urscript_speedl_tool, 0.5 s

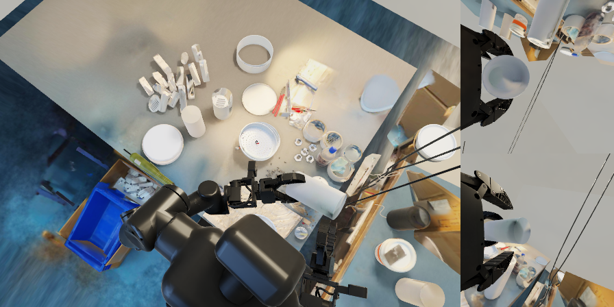R 309 929 72, 26 0 97, 44 89 -11, 105. L 255 976 182, 98 -21 7, -22 -89 39, 89. Camera 1280, 0 96 29, 100 0 0

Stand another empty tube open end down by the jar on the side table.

speedl(in_tool([0.001, 0.000, 0.002, 0.00, 0.01, 0.00]), a=5) # right
rq_move(1) # right
speedl(in_tool([-0.003, -0.001, 0.012, 0.00, 0.00, 0.00]), a=5) # left
rq_move(86) # left
